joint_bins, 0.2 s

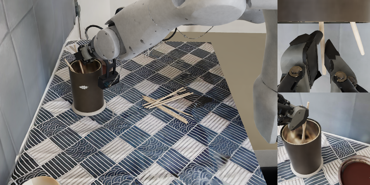R joints -93 -57 84 -114 -60 -6 8, 487 -205 263, 91 40 -5, 40 -92 0, 120. L joints -9 -89 43 -59 152 -2 -5, 611 -90 196, 58 -61 -54, 72 70 0, 2. Camera 408 778 668, 1 -82 -57, -100 -2 1

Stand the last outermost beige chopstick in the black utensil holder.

128 128 128 128 128 128 128 255 131 127 129 131 129 129 127 0
